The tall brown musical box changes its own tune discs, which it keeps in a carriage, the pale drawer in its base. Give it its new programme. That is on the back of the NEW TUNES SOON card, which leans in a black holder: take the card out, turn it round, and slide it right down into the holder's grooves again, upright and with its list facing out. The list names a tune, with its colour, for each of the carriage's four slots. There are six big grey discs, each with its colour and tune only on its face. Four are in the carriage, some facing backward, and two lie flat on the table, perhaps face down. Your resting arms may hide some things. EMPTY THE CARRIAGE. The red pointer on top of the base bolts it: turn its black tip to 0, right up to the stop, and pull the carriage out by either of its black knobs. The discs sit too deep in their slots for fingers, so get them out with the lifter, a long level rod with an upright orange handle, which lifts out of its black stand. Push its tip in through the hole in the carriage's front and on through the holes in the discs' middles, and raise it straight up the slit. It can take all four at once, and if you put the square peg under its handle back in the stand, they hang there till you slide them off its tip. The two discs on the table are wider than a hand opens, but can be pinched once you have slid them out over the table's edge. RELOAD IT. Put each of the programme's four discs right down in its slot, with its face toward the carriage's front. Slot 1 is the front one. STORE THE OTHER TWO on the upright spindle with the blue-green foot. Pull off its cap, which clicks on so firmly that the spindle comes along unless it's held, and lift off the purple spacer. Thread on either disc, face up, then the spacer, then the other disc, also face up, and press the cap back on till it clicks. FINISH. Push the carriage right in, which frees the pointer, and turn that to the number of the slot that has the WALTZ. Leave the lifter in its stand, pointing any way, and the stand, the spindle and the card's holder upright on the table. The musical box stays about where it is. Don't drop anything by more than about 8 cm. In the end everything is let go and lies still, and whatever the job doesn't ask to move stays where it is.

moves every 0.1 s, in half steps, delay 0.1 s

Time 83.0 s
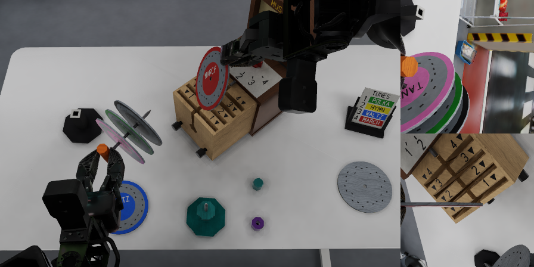C564 R512642358452582531412455485003e595595280 L454663321493537593599494509020e402649198

R502498506519474480497
R500496506519474480497
R500498504519474480497
R500496504521472480497e485492507
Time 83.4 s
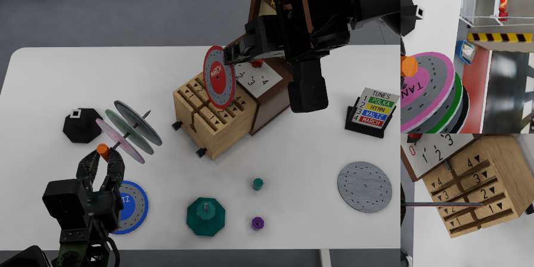C564 R514643359458585533412471463003e592591282 L454663321493537593599494509020e402649198

R500498502521472480497
R492494499519470482497
R490496495519470480497
R492492499521470480497
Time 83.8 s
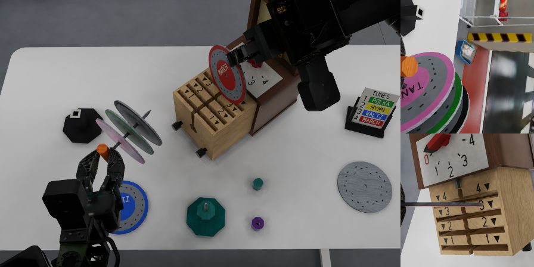C564 R516644361465586538417490445003e590590283 L454663321493537593599494509020e402649198

R490492495513480489497
R489494493504492498497e504488498
R490496495
R496496496
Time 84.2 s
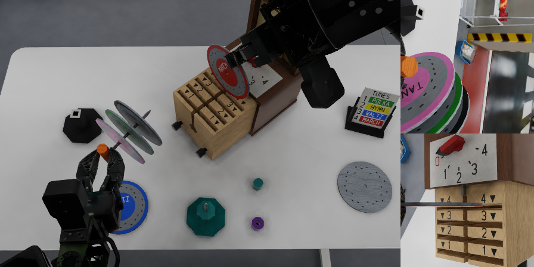C564 R516643361466585540423499437004e589588284 L454663321493537593599494509020e402649198

R494496494
R494498494
R494498496
hold
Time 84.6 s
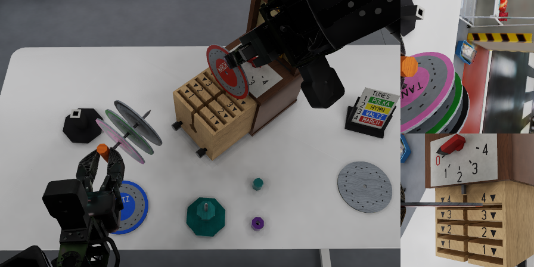C564 R515643361466585540423499436004e590587283 L454663321493537593599494509020e402649198

hold
R496504498
R494508500502498500497
R496514500
R498520498
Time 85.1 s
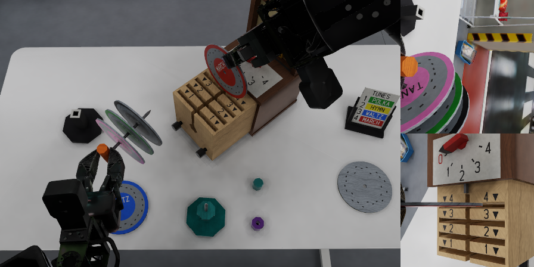C564 R514643361465585541424500435004e590588283 L454663321493537593599494509020e402649198

R502520498
R502520498e508498495
R502526498e510500495
R502528498
